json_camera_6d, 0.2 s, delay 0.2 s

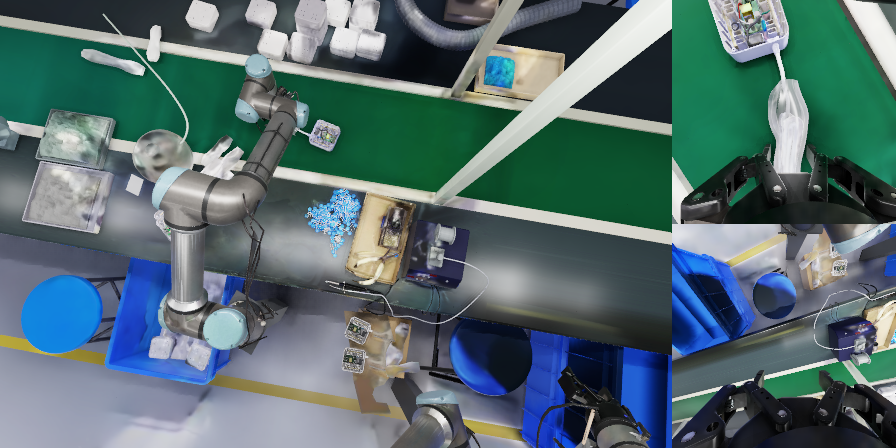R 579 363 860, 24 -27 93, -87 -49 8, 88. L -235 -429 1421, 0 17 99, -67 73 -12, 62. Camera 1338, 0 -17 -99
{"right": {"position": [0.579, 0.363, 0.860], "rotation": [-0.433, 0.830, 0.352, -0.869, -0.487, 0.081], "gripper": 0.088}, "left": {"position": [-0.235, -0.429, 1.421], "rotation": [0.741, 0.661, -0.116, -0.671, 0.731, -0.122], "gripper": 0.062}}

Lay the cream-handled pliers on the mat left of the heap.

{"right": {"position": [0.579, 0.363, 0.860], "rotation": [-0.433, 0.830, 0.352, -0.869, -0.487, 0.081], "gripper": 0.088}, "left": {"position": [-0.235, -0.432, 1.405], "rotation": [0.741, 0.661, -0.115, -0.671, 0.731, -0.121], "gripper": 0.062}}
